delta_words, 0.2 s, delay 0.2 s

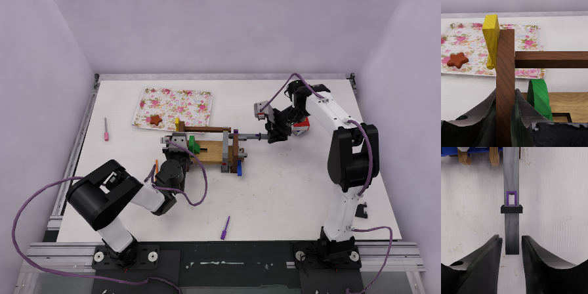R 176 854 573, -63 77 1, 1 0 100, 21. L -125 826 538, 2 -1 100, 100 -1 -2, 14. Camera 952, 0 85 53, 100 0 0

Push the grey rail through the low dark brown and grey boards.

R right 3 up 6 near 6 cw 1 tipleft 8 close 1 L close 14
